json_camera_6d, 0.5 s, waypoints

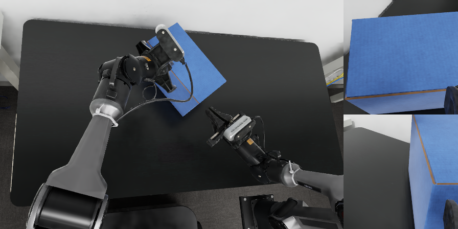R 114 -8 761, -66 -69 29, 75 -57 35, 4. L -8 -134 690, 42 -23 88, 56 82 -5, 0. Camera 850, 25 -24 -94
{"right": {"position": [0.114, -0.008, 0.761], "rotation": [0.080, -0.447, -0.891, 0.746, -0.566, 0.351], "gripper": 0.004}, "left": {"position": [-0.008, -0.134, 0.690], "rotation": [0.710, -0.517, -0.479, 0.564, 0.824, -0.052], "gripper": 0.000}}

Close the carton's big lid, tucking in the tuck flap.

{"right": {"position": [0.110, -0.011, 0.743], "rotation": [0.158, -0.422, -0.893, 0.726, -0.563, 0.395], "gripper": 0.003}, "left": {"position": [-0.017, -0.128, 0.668], "rotation": [0.715, -0.517, -0.471, 0.561, 0.826, -0.054], "gripper": 0.000}}
